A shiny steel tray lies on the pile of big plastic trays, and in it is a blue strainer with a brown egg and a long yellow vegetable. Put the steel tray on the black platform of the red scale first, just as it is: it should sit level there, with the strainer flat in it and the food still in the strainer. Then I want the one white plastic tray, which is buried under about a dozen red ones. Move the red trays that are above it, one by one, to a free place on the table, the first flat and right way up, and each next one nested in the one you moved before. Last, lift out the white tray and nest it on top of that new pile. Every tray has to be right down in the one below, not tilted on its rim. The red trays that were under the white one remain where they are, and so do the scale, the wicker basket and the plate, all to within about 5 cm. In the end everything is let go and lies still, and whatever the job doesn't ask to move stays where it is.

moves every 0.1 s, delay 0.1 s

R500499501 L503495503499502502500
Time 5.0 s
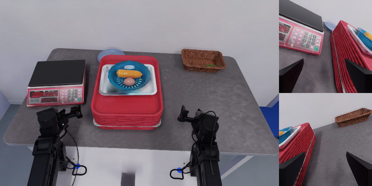C549 R569676378492518598594533502088 L425682379514531594589455502088

R499498502499500499500 L507491505499503505500
R498494504497499498500 L515475509499509514493
R499489505497499498500 L520465512498514522493
R498484508495499496491 L527462511497520530487
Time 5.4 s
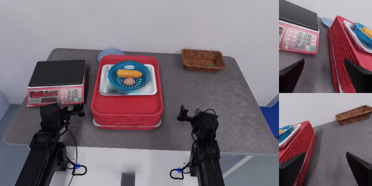C549 R568675379491521597594533502088 L429677381519538591593464495083

R496484510492498494491 L531467507495523535490
R496483511489497491487 L532480503493524538486
R496484511486496490491 L532489502493525539491
R496484511484495489485 L532495501492525539487
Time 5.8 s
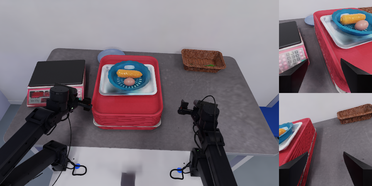C549 R566668383489533594596527502074 L443665383527553580594503466066

R495485511482495488489 L532495500493525539491
R495486510481495488484 L532496500493525539486
R496486510480495488489 L532495500493525539490
R497486509481495488486 L534496501492525538486
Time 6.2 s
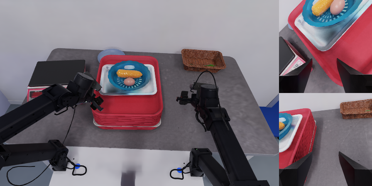C549 R563660388488555583599515505054 L457663384521573565566539436049

R496487509482496489490 L535497501492525538491
R497488507485497491490 L533499502493523534489
R498489507488497492494 L530501502494520530493
R498491505492498494500 L520508506495513521495
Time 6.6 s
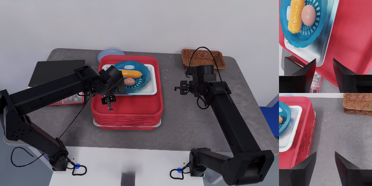C549 R561654392491572569600504508038 L472661386504584555522553418034

R498493504494499496500 L511516509497508513500
R500496503497499498500 L503517510499504507500
R501497502 L501514510500502503500
L500509506
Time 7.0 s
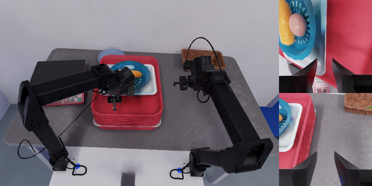C549 R560651394493576565600501510037 L476667389496586552505552415031

L501505503
L501502501
L500502500
L500502500
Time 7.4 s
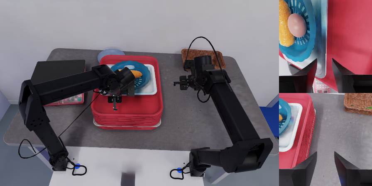C549 R561651394493576564599501510037 L477668390496585552505552415031

L500502500
hold
hold
hold
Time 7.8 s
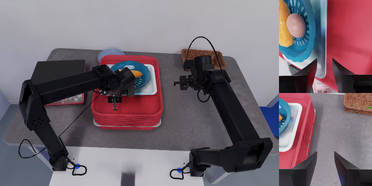C549 R561651394493576564599501510037 L477668390496586552504552415031

hold
L499502502
L497505504
L496509507500501499494
L497512509500502499494
L499512510
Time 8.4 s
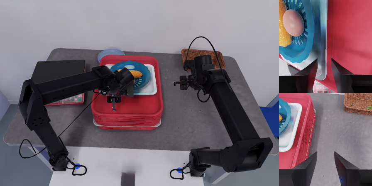C549 R561651394493576564599501510037 L475671392495586551504551414027

L501511510
L502509508
L503507505
L503506504500500499493
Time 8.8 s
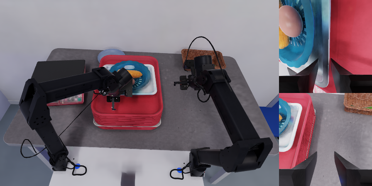C549 R561651394493576564599501510037 L474675395496585552503552415025

L502507504500500499493
L501506503500500499489
L501506501500501499492
L501505499499501499485
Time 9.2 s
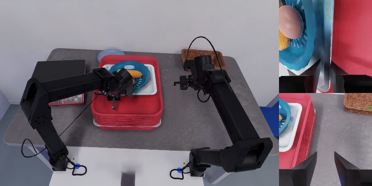C549 R561651394493576564599501510037 L475676397496585553503553415012

L501504499499500499488
L501502500499500499495
L500502500499500500495
L501502500499500500495
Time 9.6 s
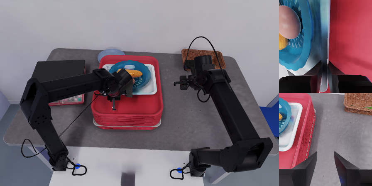C549 R561651394493576564599501510037 L475676396497585553503553415006

L501498500501500500495
L500493500
L500482500505500500495
L500471500508500500495
L500469502509500500495
L500472505509499500495
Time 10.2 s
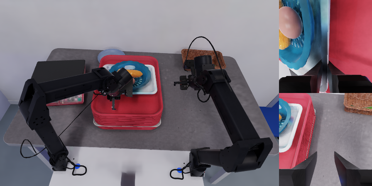C549 R561651394493576564599501510037 L475673395497584554502554416005

L499481505508499500495
L500483507508498499495
L501484508508498498495
L501484508508498498495
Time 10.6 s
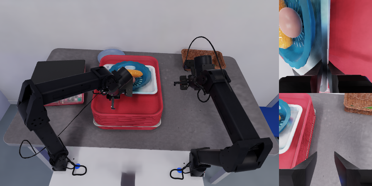C549 R561651394493576564599501510037 L475671395496584555500555416005

L501484508508498498495
L501484509508497498495
L501487508506498498495
L501491505504498498495
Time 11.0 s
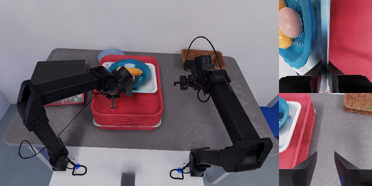C549 R561651394493576564599501510037 L475668396496581559501559419005

L501495503
L501497502
L501498501
hold
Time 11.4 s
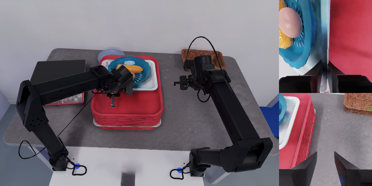C549 R561651394493576564599501510037 L475667397496580560502560420005

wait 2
L496498501
L492496502
L480493504
L471491505
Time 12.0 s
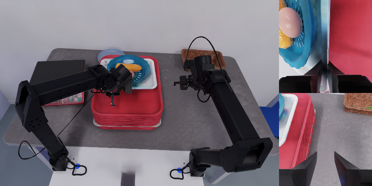C549 R561651394493576564599501510037 L473666397496579561504561421005

L460493506
L452496507
L448499508498502501495
L447500510
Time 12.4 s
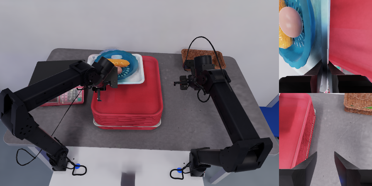C549 R561651394493576564599501510037 L452662402493579561506561421005

L450501510499504499495
L451502510499504499495
L452502511499504498495
L453502511499505498495
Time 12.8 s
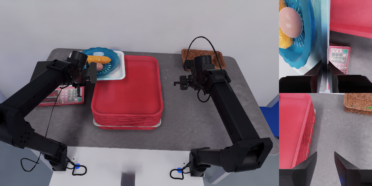C549 R561651394493576564599501510037 L431662406490579560507561421005

L454501511500505497495
L456502512500506496495
L456503514500506496495
L456503515501506496495
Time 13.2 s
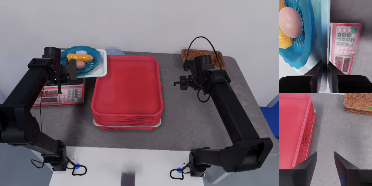C549 R561651394493576564599501510037 L408662409487580558509559420005

L458507516502507496495
L460512517502507495495
L462518517502507494495
L463520517503507494495
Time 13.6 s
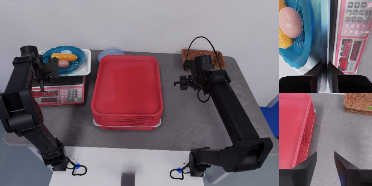C549 R561651394493576564599501510037 L386666414485581557510558419005

L471522516504508494495
L478522515504508494495
L494524513504509494495
L504526510504508494495
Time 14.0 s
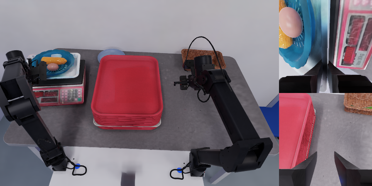C549 R561651394493576564599501510037 L369676417484581556510558419005

L513524508504508493495
L514521506504507492495
L514515504503507493495
L514514502501506493495
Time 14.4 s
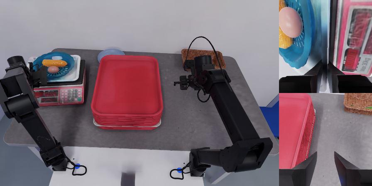C549 R561651394493576564599501510037 L368682420486579559509560421005

L513512500500506494495
L513510500500505494495
L512509499500505494495
L512509499499505495495
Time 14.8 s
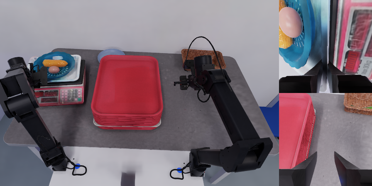C549 R561651394493576564599501510037 L369683420487579560509561422005

L512509499499505495495
L512509499499505495495
L511507499499505495495
L508505499499504497495
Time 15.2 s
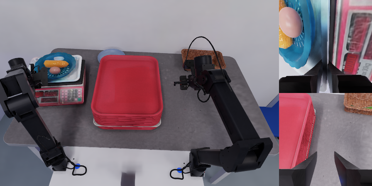C549 R561651394493576564599501510037 L370685420490579560509561421005

L505503498499502498495
L503502498
L502502498
L502501499
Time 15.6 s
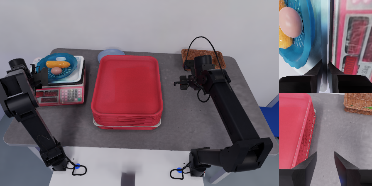C549 R561651394493576564599501510037 L371685420493579560508561421005

hold
hold
L500499499500500499520
L500498499500500500520
R498500503 L500493497500500500514
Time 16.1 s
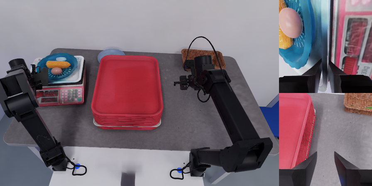C549 R561651394493576564599501510037 L372685420494579561508561421023

R497501506 L499490493
R494502514 L500481487499498500500
R491502520500501500500 L500474481499497499500
R487502529 L510475479500494495500
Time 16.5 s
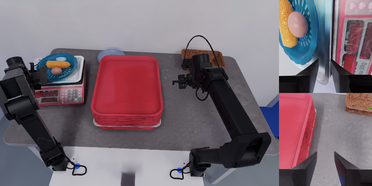C549 R559652397493577563599500511037 L373679418494579561508562422024

R485503535501503500500 L519481478500491491500
R483504542502503500500 L537488476500486485500
R481504546502504500500 L549491475501481480500
R480504548501504501500 L556492474503475476500
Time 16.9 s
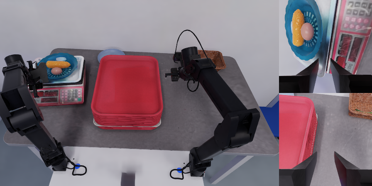C549 R553654411494578563600500510037 L383670410497578563524562425024

R479505548501504501500 L556493473503471473500
R480506547501504501500 L556494474503468471506
R480506547501504500500 L556494475504467470506
R480507546501504500500 L555494475504466470505
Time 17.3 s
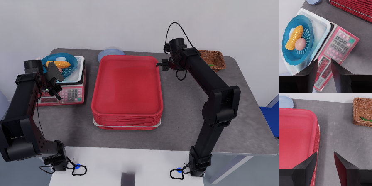C549 R545656430496577564600500506037 L408667400503574567564550442028

R480509545500503500500 L554493476504466470500
R482512542499503500500 L553494476504466472500
R483513539499503500500 L551495477504466473500
R486515531498503499500 L543497480503469477500
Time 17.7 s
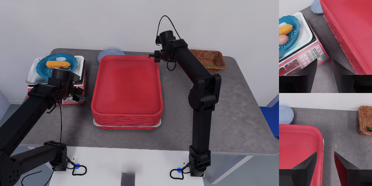C549 R536659451497576565600501503037 L437664389506570572594519473031

R489516524498502499500 L536497483504473481500
R494520515 L524502489504479487500
R496522509 L514507494504484492500
R498518505 L503511499503489496500
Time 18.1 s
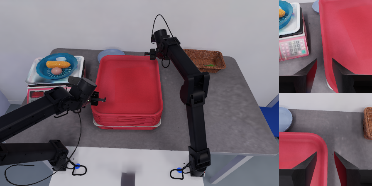C549 R533664457499577564600500502037 L450665383503568573600503493031

R499515503 L497511502503493499500
R500510502 L495503504504495500500
R500505502 L495498504504496501500
R500503501 L494496504504497501500
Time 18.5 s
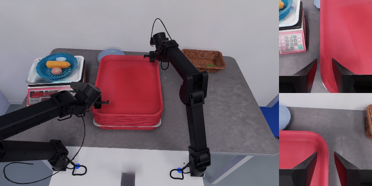C549 R533668458499577564600500502037 L451669382502568573600500498031

R500503501 L494497503503497502500
R500503500 L494497503503497502500
R500503500 L494497503503497502500
R500503500 L496497502502498501500
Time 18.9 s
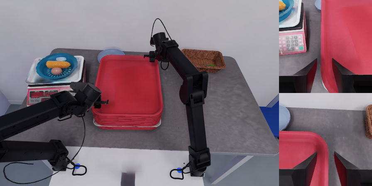C549 R533668458499577564600500501037 L450669383500567574600501499031

L498498501
L498499501
hold
hold
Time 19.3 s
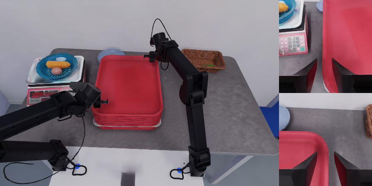C549 R533668458499577564600500501037 L450669383499566575600501500031

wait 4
R500503500 L500503500
R500506499 L500506500
R501511499501501500500 L500512500
R501512499 L500517500
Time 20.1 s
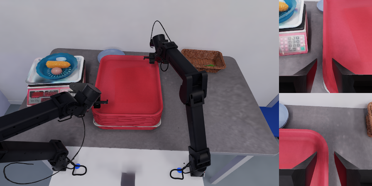C549 R533672458500578563600499501037 L450670383499566575600501501031

R500507501 L501514500
R499503502 L501509500
R499499501501500501495 L501504501
R500498500500500501495 L501502500
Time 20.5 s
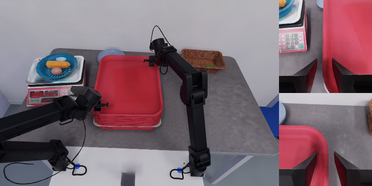C549 R533676458500577564600500500035 L449675383499566575600501501031

hold
hold
hold
hold
R500498499500500500468 L501501500500500500468
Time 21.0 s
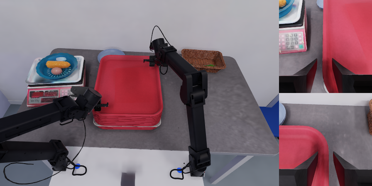C549 R533676458500577564600500500032 L449675383499566575600501501031

R500499500500500500468 L500501500500500500468
R500499500500500500483 L500500500500500500483
R501499500500500499486 L500500500500500500489
R501499500500500499486 L500500500500500500489
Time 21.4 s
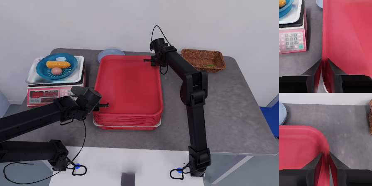C549 R533676458499577564600501500015 L450675383499566575600501500012

R501499500501500499486 L499500500500500500489
hold
hold
hold
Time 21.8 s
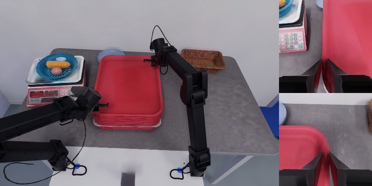C549 R533676458499577564600501500015 L450675383499566575600501500012

hold
R500494500 L500495500
R501488500 L500489500
R503479500 L502480499
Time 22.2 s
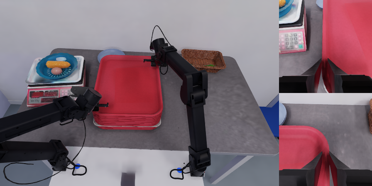C549 R533675457500577563600501500015 L450674383500567575600500500012

R505472500 L504473499
R518476497 L517476496
R531483494 L530483493
R547488489500501500490 L544489491
